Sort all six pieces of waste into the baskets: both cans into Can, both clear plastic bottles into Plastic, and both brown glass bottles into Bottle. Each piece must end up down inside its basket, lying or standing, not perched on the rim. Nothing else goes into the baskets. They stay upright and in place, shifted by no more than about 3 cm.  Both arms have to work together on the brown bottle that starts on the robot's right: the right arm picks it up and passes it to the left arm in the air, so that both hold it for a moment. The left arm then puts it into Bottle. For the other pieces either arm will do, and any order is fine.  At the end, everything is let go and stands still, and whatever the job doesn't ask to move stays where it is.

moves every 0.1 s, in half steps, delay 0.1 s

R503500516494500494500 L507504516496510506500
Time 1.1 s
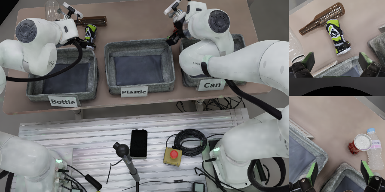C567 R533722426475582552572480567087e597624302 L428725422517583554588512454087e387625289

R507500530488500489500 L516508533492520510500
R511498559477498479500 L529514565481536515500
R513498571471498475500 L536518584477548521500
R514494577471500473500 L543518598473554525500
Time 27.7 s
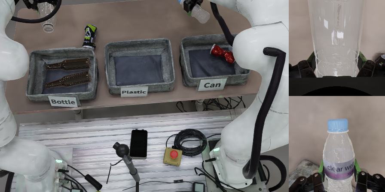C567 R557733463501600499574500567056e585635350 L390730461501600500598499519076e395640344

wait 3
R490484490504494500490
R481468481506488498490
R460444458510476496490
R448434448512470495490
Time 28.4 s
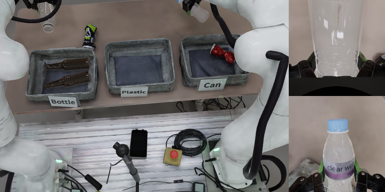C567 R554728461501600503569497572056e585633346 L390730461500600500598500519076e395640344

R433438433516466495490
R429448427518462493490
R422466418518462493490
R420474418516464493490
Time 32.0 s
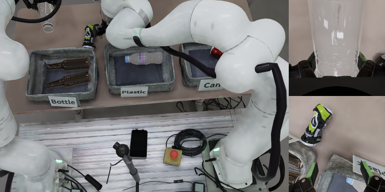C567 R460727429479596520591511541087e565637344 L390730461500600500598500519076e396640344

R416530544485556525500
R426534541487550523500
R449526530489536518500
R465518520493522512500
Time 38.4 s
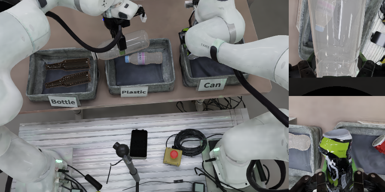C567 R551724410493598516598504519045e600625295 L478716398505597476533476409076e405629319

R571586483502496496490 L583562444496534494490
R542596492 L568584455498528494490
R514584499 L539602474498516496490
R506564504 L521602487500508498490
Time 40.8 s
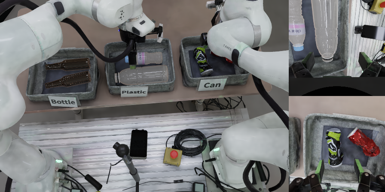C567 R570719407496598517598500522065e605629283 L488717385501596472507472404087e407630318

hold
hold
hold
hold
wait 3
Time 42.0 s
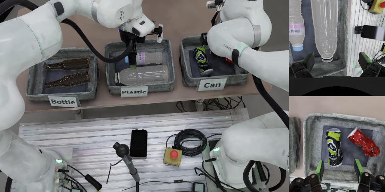C567 R570719407496598517598500522065e605629283 L488717385502596472507472404087e407629318

done
